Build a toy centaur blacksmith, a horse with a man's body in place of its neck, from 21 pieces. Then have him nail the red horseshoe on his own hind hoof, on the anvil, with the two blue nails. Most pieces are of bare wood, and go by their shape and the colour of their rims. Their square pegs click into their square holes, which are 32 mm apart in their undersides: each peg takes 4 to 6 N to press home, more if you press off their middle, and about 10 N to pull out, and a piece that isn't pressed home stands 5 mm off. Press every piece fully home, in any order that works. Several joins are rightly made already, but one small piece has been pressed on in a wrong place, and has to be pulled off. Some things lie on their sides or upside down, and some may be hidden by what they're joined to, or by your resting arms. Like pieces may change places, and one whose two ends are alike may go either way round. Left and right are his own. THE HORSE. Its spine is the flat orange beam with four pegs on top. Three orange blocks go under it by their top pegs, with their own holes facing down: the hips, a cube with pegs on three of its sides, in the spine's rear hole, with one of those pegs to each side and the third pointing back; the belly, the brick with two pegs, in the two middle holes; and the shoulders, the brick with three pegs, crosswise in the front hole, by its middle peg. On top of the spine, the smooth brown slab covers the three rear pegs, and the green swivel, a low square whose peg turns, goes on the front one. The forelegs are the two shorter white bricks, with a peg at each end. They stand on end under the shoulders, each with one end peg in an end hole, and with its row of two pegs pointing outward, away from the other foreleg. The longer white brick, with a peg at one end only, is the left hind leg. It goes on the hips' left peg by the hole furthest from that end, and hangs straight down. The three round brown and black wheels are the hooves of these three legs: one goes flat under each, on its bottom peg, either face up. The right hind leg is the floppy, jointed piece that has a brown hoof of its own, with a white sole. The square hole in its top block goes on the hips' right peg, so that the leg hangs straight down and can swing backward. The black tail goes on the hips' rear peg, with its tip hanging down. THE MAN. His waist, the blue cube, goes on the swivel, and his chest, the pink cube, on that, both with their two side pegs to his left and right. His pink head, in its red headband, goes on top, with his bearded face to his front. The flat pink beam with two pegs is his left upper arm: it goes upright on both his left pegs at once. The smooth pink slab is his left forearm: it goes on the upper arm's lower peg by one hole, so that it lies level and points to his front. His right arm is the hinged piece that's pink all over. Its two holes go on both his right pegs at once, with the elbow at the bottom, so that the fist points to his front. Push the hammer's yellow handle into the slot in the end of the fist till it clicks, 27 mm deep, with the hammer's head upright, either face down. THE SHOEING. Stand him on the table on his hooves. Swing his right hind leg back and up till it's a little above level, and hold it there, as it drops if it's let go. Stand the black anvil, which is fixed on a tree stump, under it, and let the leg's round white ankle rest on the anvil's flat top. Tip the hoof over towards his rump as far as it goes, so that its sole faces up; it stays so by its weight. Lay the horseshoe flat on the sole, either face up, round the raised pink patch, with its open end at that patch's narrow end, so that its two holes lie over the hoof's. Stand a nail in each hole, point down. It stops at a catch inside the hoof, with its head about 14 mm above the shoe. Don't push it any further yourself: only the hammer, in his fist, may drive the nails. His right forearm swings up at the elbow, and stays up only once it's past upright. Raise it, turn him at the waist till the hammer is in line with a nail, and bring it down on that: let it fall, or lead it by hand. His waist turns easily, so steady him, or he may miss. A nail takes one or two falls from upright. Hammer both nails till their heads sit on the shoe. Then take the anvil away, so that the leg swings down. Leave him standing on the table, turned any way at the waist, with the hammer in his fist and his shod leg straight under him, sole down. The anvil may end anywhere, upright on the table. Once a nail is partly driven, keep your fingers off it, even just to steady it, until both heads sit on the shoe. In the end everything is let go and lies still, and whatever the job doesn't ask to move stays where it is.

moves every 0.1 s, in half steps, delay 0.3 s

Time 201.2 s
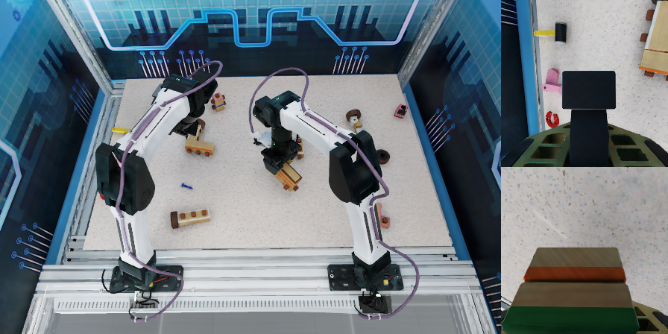C561 R518715369500599483577511563031 L438691390446579528582557497014

R488492515494542516490 L579478468515526490490
R489490516495540518490 L579482468515524490490
R490490518495540518490 L580488465513526491490
R490492514494532513490 L557484478513516491490
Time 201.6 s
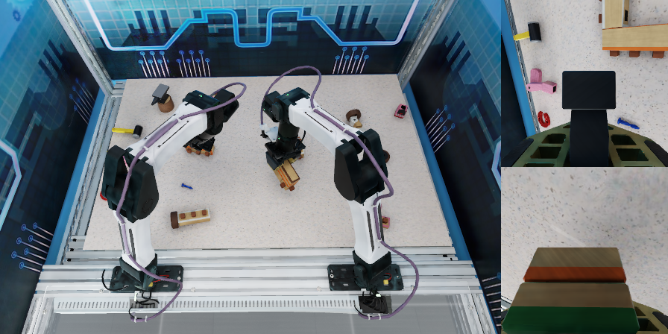C561 R519715371490598482587517546031 L451696382449580533579558482014

R486492516494532513490 L557482478512516490490
R486492516494532516490 L563482476512518490490
R489490519492536517490 L572486468512522490490
R492490517495530515490 L559482474512518490490
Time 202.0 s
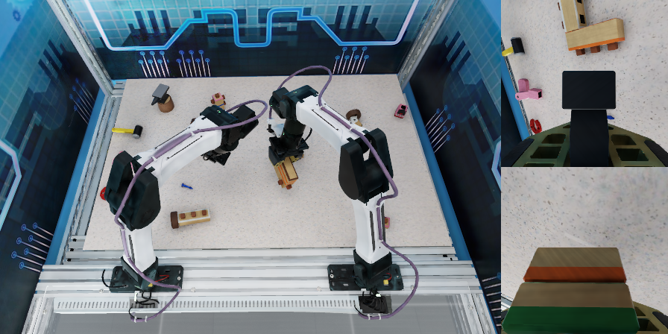C561 R520714373482597481592523531031 L463698376455580540576558471014

R492488517495530515490 L558482475511516488490
R489488516494532516490 L561482473511518488490
R490486521492536517490 L573484465511522488490
R490488518494530516490 L560484471510518489490
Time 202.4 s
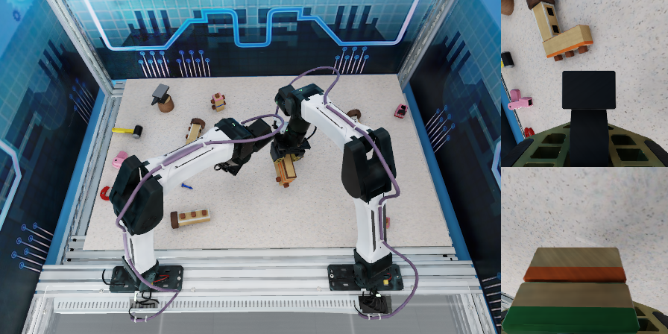C561 R520713374476595482594528519031 L473700370460579546572558462014

R490488518494530516490 L561486473510518489490
R490486518492532517490 L564490473508518490490
R491482523491536520490 L576494466508522490490
R494478528489542524490 L587500461506526491490
